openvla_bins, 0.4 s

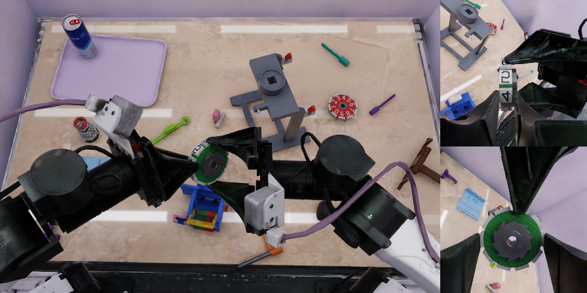R -10 30 593, -100 -3 9, -2 -90 -44, 75. L -52 23 573, 76 -47 45, 63 34 -70, 16. Camera 907, -2 -37 -93

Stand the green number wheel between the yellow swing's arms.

128 128 128 128 128 128 255 128 129 128 128 129 130 0
